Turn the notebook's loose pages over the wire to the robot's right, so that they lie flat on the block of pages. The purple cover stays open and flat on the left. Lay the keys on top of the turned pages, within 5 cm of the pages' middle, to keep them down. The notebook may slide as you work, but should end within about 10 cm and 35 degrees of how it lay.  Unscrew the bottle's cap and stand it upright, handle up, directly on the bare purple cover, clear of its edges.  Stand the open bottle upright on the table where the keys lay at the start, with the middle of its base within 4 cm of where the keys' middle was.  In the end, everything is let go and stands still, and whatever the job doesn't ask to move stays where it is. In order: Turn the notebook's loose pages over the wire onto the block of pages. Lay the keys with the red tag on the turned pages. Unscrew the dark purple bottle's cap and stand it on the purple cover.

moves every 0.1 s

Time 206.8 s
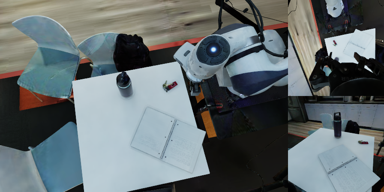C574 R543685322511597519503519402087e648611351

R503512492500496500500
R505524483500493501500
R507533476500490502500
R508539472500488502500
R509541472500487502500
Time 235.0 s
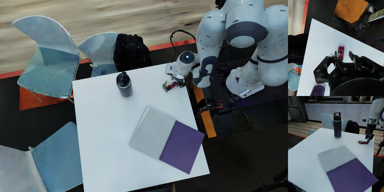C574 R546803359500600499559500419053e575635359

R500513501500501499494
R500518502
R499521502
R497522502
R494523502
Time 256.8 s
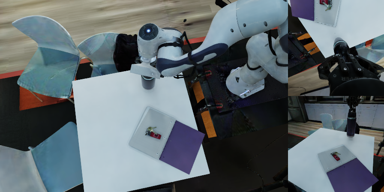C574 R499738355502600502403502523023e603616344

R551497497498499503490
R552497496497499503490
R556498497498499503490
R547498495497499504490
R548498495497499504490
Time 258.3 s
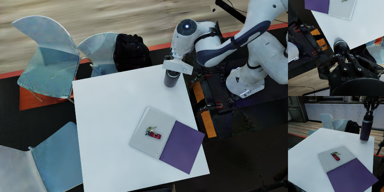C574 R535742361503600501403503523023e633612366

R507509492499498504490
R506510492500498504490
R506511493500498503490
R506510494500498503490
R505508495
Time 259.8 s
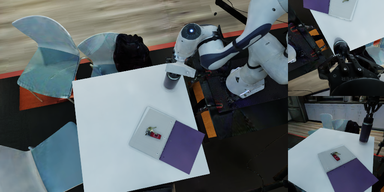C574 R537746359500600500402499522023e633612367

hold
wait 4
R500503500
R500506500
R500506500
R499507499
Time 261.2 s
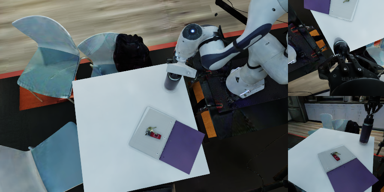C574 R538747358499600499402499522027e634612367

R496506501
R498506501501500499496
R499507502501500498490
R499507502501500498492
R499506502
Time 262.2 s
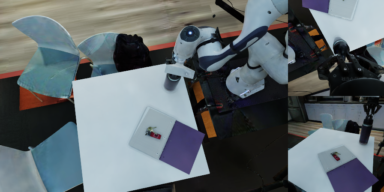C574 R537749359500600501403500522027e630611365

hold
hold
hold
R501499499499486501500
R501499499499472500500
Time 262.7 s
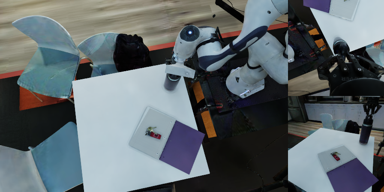C574 R537749359500600500401500515027e630611365

R501499499500452500500
R501499499500437500500
R501498500500428501500
R502498501500423501500
R502497501500421501500
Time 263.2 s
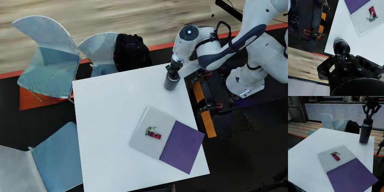C574 R536749359501600499421500439027e629612368

R503496500500421501500
R503496499500431501500
R503496498500441501500
R504496499500462501500
R504496499501478500500
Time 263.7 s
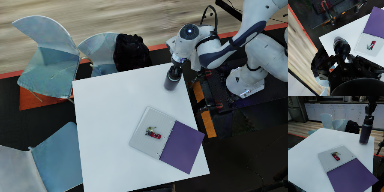C574 R536749358500600499483499401027e630613372

R504496500501489500500
R505497500501494500500
R505497500501497499500
R505498501
R506498500
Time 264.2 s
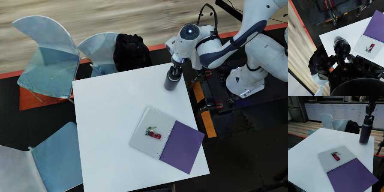C574 R536749359499600500490500401027e630613373

R505498500
R504499499
R503499499
R502500499
R501501499
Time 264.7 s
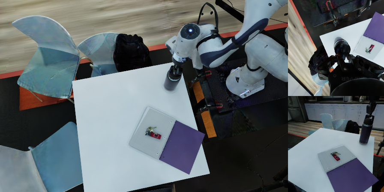C574 R537748359500600500490500400027e632613374

R501501499
R501502499
R501502499
hold
hold
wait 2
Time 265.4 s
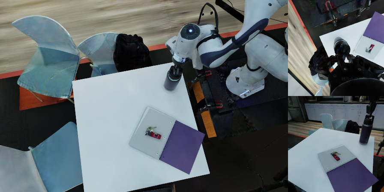C574 R537748358500600500489500401027e632614374

R500501500500498500473
R500501500500497500473
R500500500500497501476
R500499501500498501477
R500495501500498501477
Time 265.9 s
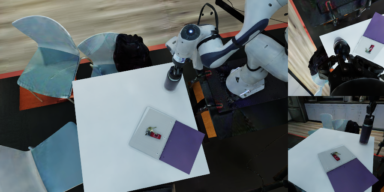C574 R537748358500600500490500400023e632614374

R499491501
R499480501
R499469502
R499456503
R498447504
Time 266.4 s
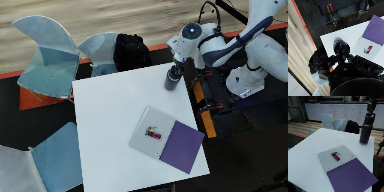C574 R538743357501600500493501400023e636614376

R496456505
R496468505
R497481505
R498488505
R497491505
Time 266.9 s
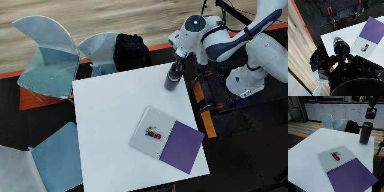C574 R538735357500600499493499400023e643616381

R497492505
R496492505
R497494504
R498496502
hold
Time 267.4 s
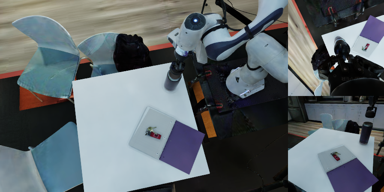C574 R537733359500600500492500400023e644616380

hold
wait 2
R503502484
R505503470
R508505456
R508506462
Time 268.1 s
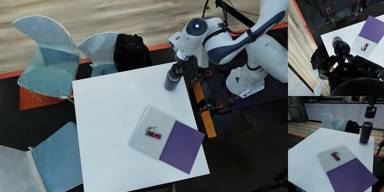C574 R538733353499600502492502400023e643616379

R508509458
R508510455497501499490
R509512448497501499490
R507512455497501499490
R506517454
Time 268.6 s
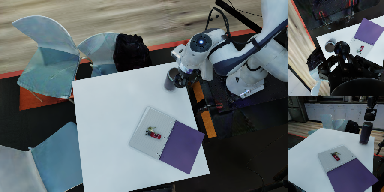C574 R541733339500600502492502400023e641615378

R505521454497501500490
R505524449
R504522457
R504525458
R504528458
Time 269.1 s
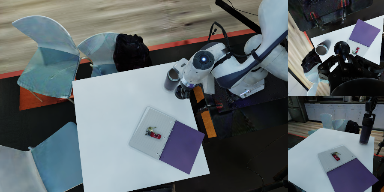C574 R544738325500600502493502400023e635613372

R505532455
R504529462
R504532462
R504534462
R504536458
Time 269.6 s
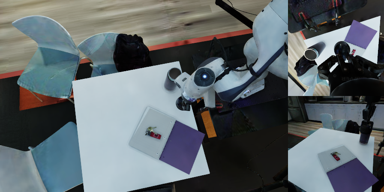C574 R546746311500600501493501400023e627611363

R503532466
R502533466
R501534465
R500535461
R498531467
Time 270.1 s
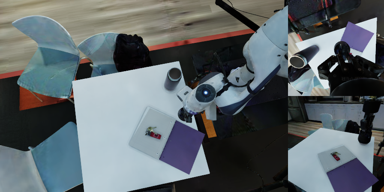C574 R550755299501600500493500400023e620611350

R497532467
R496533466
R496536462
R495531469
R495533469
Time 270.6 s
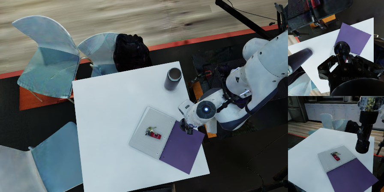C574 R553764286502600500491500400023e615614334

R495535469
R495537465
R495532472
R494534471
R494535469
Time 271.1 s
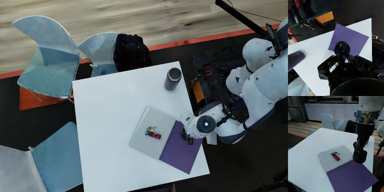C574 R555773274502600500492500400023e612619321

R495537465
R494531473
R494535475
R494538475
R494534480
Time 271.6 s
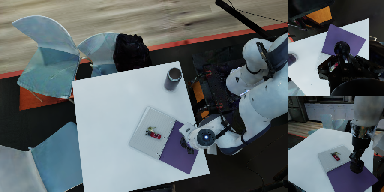C574 R557781263502600500493500400023e609625310

R493537484
R492537489500502502490
R491531493499502502490
R490530496499502502490
R490528499499502502490
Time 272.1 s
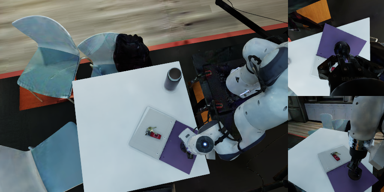C574 R558790258502600501494501400023e606632302

R490524501499502502490
R491523502499502503490
R491521503499502503490
R492519503499502502490
R492518504
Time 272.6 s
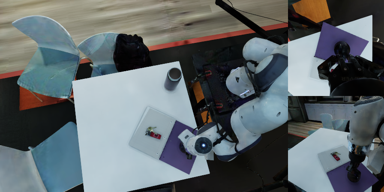C574 R558795257502600501493501400023e604635300

R492518504
R491518504
R492517504
R492515505
R492513505
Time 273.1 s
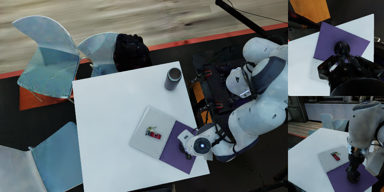C574 R557797257502600501492501400023e602637298

R492511505
R492510505
R492510505
R492510505
R494509505499500502521
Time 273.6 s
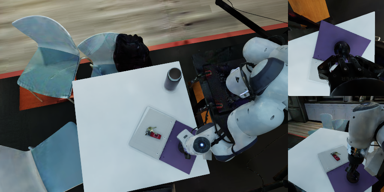C574 R556799257501600500491500400023e601638298

R496506504500499501521
R498502502500499501533
R499499500500499500525
R500498499500500500516
R500498500500500500506
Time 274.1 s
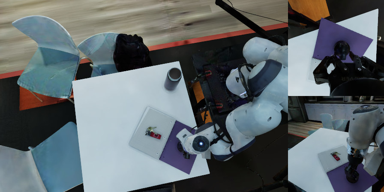C574 R555800258500600500492500400056e601639297

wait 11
R501486500
R501474500
R502456503
R505442506
R506433513501500499508
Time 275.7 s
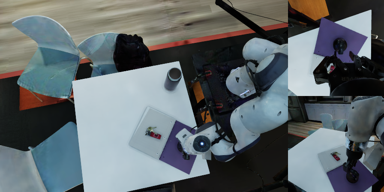C574 R553790257499600499492499400057e605633301

R507430519501500499508
R508431524501501498512
R509433526502501498506
R509452521502501499505
R510470515
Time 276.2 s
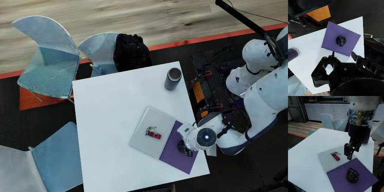C574 R551768262500600498493498400070e612620317

R511487510
R509498508
R507501506503501500500
R504501505
R502499504
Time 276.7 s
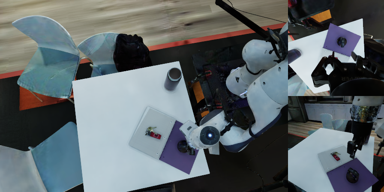C574 R554766264500600499493499400070e614618320

R501498502
R500498501
R500498500
hold
hold
